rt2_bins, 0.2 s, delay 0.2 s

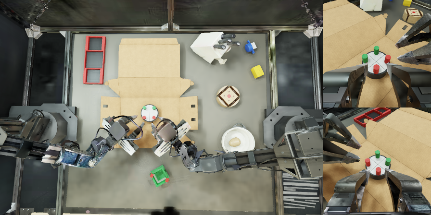R 29 46 81, 62 58 -53, 68 -73 -1, 28. L 33 114 89, 57 -61 -54, -70 -71 6, 29. Camera 4 4 860, 10 3 -99, 2 -100 -3

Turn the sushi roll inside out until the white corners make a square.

0 129 127 128 128 128 128 145 129 130 124 128 128 127 147
